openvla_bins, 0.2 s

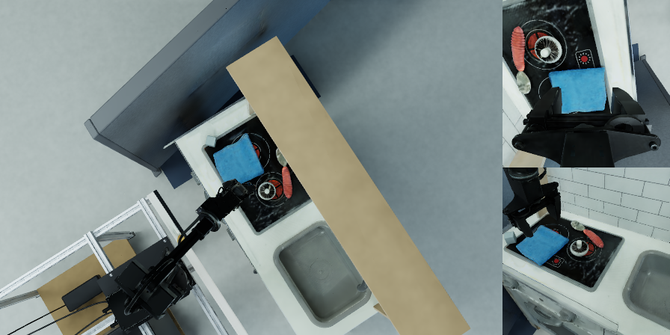R -36 60 1271, 4 -6 100, -95 31 6, 56. Camera 1403, 0 -11 -99

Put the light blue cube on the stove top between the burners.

124 120 133 126 127 135 255
